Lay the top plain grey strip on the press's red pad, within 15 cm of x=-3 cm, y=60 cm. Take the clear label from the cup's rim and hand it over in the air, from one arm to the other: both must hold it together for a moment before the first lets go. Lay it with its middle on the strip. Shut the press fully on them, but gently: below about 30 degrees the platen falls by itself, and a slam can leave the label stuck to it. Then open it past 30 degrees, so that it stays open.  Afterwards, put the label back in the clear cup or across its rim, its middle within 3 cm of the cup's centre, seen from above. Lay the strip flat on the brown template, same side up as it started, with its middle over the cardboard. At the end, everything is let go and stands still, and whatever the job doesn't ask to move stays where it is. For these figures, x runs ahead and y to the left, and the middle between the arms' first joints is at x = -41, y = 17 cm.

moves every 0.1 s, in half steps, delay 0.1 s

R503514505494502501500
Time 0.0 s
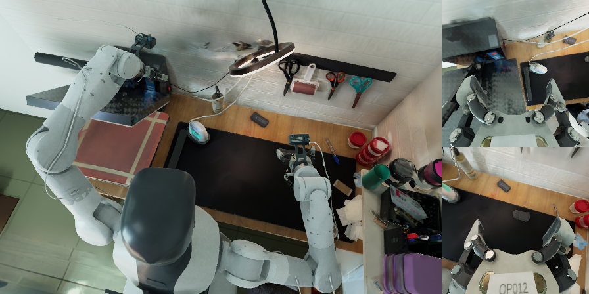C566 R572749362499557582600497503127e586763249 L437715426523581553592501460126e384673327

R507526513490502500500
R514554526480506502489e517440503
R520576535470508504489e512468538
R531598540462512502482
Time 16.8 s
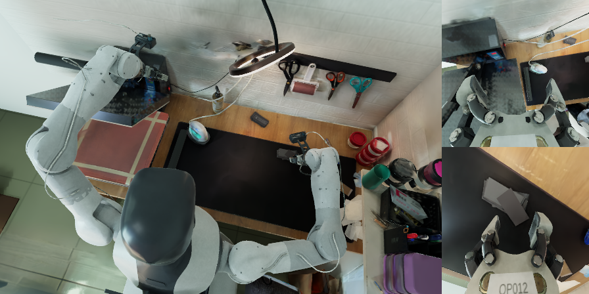C566 R590804374485591538595503530063e588749270 L437715426523581553592501460126e384673327

R508496500506452501494
R508498500504460499494
R507498503504470499500
R503498503502484500500
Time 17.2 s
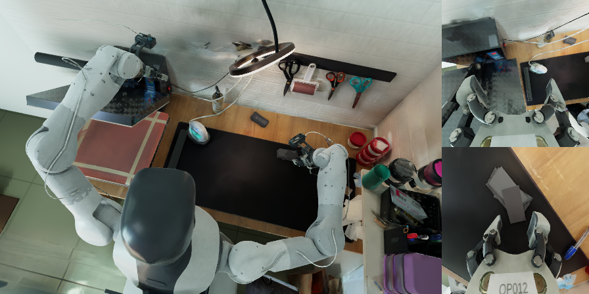C566 R591803373472590534580502561055e587749273 L437715426523581553592501460126e384673327

hold
hold
hold
hold
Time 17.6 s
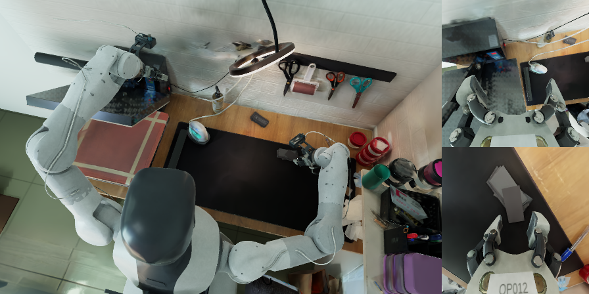C566 R591803373472590534579501562055e587749275 L437715426523581553592501460126e384673327

R498506500500496500500
R498516498500494500500
R500522498500494500500
R500524498
R500520498
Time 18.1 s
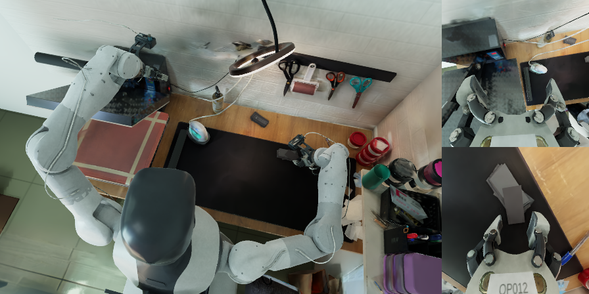C566 R591806374471590533576501565055e586750275 L437715426523581553592501460126e384673327

R498518498
R498512498500500500476
R500508498500500500476
R500504500498500500485
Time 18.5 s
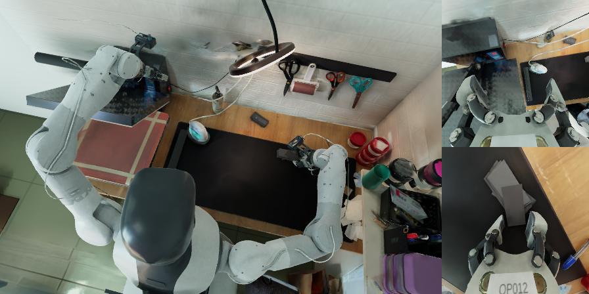C566 R591808374471590533576501565037e586751275 L437715426523581553592501460126e384673327

R502502500498500500494
R500502500500500500494
R500502498500500500494
R500502498500500500504
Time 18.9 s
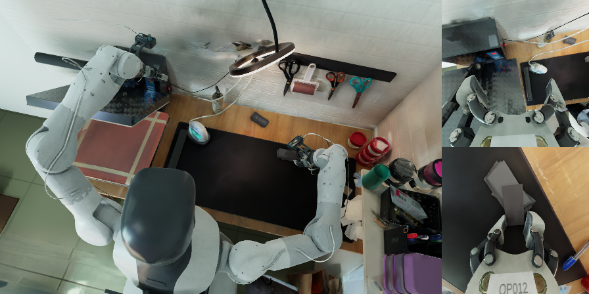C566 R591808374470590533576501565037e586751275 L437715426523581553592501460126e384673327

hold
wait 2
R500482500
R500464500
R461450500502496500500
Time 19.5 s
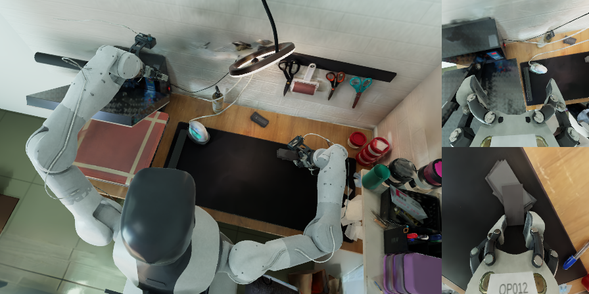C566 R591807373470590532576502565037e586750275 L437715426523581553592501460126e384673327

R420448499502492500500
R383458497502486500500
R368466496502486500500
R361472493500484500500
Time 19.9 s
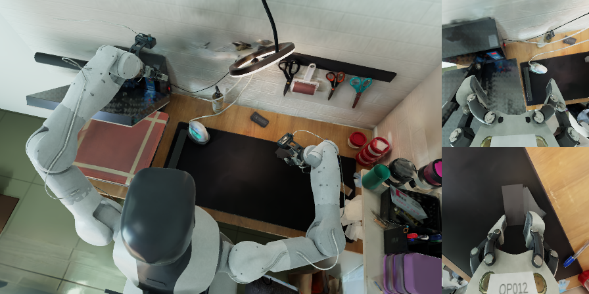C566 R571798372469590531573502569037e587748273 L437715426523581553592501460126e384673327

R362472495502484500500
R362472495502484500500
R359472493502484500500
R360470495502484500500
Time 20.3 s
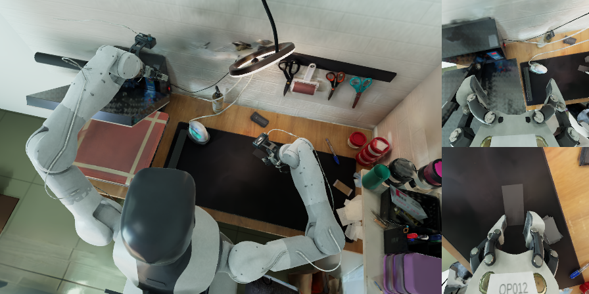C566 R547794371466590528567502574037e587748275 L437715426523581553592501460126e384673327

R362470495502484500500
R362470495502484502500
R361472493502484502500
R361472493502484500500
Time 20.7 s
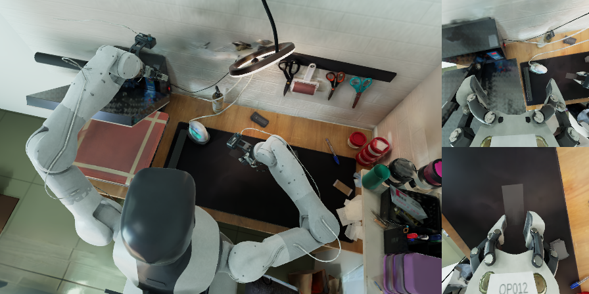C566 R520789370463590525560502580037e583747285 L437715426523581553592501460126e384673327

R362472495502484500500e461472574
R362474495500482500500e451468578
R366480496500482498500
R364480496502482500500
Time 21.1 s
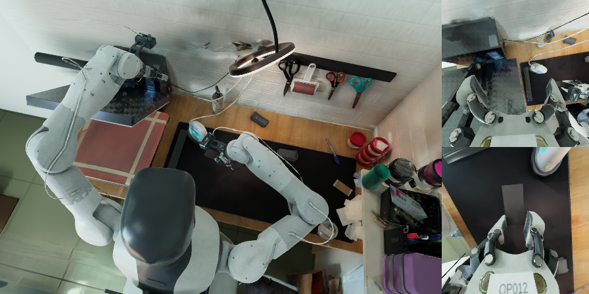C566 R489784368460589521549502587037e572742302 L437715426523581553592501460126e384673327

R365480498502480500500
R365482498500480500500
R365484500500480502500e410466564
R365484500500480502500e402464558
